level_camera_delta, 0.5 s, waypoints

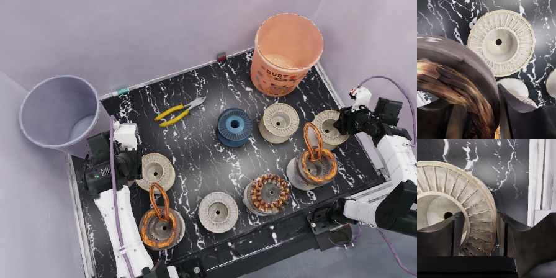R 501 942 373, -23 75 62, 94 1 33, 38. L -228 821 171, 2 90 43, 100 -2 -2, 34. Camera 1045, 0 95 31, 100 0 0

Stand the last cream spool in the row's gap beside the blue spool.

R498481497502500501462 L500500500500500500466
